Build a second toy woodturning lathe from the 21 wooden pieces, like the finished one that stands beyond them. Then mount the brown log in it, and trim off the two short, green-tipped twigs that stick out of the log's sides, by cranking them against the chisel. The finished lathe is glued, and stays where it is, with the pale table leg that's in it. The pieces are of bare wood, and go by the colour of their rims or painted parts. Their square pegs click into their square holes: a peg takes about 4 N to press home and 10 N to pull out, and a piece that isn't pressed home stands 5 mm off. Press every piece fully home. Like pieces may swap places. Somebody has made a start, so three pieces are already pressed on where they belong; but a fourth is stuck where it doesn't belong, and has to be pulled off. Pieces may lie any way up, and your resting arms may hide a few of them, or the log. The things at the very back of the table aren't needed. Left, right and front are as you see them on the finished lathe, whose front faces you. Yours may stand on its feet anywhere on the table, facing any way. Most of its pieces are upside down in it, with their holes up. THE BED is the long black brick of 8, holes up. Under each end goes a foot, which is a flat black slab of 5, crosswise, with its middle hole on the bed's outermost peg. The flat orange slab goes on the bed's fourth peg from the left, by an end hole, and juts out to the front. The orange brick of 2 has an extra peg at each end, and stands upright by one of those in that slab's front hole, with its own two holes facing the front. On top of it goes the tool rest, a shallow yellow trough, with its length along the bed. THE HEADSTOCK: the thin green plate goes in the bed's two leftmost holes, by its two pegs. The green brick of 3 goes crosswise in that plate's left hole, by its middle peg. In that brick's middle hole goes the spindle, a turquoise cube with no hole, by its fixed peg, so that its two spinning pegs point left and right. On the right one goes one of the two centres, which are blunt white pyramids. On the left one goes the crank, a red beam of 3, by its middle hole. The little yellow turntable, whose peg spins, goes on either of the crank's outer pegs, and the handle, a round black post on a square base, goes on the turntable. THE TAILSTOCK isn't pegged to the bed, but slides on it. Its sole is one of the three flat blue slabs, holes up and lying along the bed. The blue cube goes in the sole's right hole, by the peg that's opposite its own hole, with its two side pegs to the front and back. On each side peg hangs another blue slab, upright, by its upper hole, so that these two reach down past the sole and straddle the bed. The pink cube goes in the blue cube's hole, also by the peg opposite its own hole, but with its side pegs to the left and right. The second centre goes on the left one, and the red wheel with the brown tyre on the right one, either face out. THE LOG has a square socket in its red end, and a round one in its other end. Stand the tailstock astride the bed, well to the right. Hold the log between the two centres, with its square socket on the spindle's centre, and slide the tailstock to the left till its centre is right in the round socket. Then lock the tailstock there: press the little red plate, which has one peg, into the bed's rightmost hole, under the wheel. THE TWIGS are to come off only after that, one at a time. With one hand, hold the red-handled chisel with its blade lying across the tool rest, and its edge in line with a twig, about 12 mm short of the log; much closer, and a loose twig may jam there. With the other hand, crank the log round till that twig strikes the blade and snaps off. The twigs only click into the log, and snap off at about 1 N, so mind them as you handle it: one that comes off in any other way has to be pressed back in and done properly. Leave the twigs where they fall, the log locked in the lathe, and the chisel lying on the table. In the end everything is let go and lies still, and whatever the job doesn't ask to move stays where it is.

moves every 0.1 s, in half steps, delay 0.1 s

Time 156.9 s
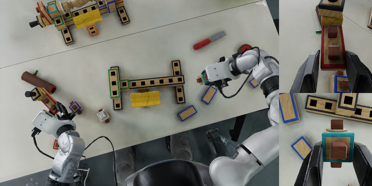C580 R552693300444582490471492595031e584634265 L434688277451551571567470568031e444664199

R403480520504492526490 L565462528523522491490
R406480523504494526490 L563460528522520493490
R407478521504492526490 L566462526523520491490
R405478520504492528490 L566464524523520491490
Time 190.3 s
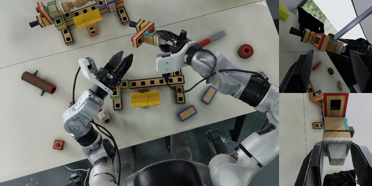C580 R514657320437551558489420558031e580625265 L493653307556497583557429459049e472681239

R496500481472518495490 L506500475516492535500
R496500481473518493490 L506502477516492535500
R496500483473518493490 L504504476516492535500
R498502483473518493490 L504504476516490535500
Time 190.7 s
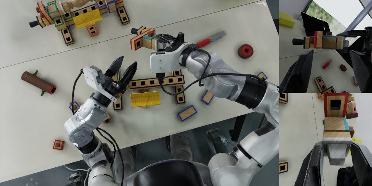C580 R514657316445563555493431572031e577621266 L495652302554500584572448454049e470683235

R499500485472520495490 L505502479518490535500
R501498488472520495490 L505502479518490535500
R499496487472520495490 L505504479520490538500
R499496487472520495490 L505504479520488538500
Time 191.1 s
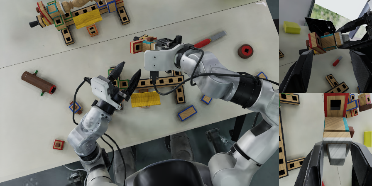C580 R513657313454574548500445584031e572618267 L497652298550501586583471452049e468683232

R499496485472520495490 L505504481520488538500
R501496486474520496490 L504506482520488538500e468496472
R501496488474520496490 L504508482520486538500e463492473
R499498487474518496490 L506508485522486538500
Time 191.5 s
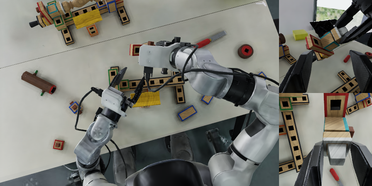C580 R513657309462583540508460591031e566615268 L500653294546502589589498454049e463683228

R499496487472520495490 L508506485522486536500
R501496488473520493490 L505508489522486538500
R503498488473522493490 L507510489522486538500
R504500491473522493490 L513506489524490539500
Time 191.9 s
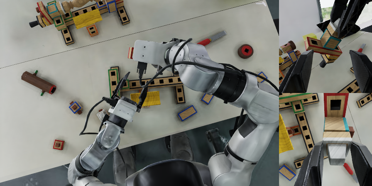C580 R512656306467590530516474595031e560612268 L502656292540502591589522460049e458680225

R505500489473522493490 L519504488527492535500
R506498493481518495490 L516502500521494524500
R506500499486514497490 L510498509515494514500
R506500501490510498490 L502496519509494506500
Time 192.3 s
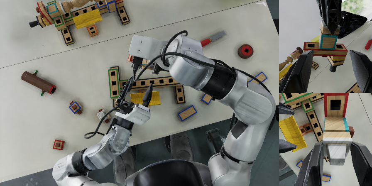C580 R512656303473594519526489596031e554611268 L506657291539498592583544466049e452674228

R503500503495508497490 L494502523505492505500
R507500506497508497490 L490504524504490507500
R505500505497506495490 L492502525504492507500
R505500505495506497490 L490502524506490508500e497488514
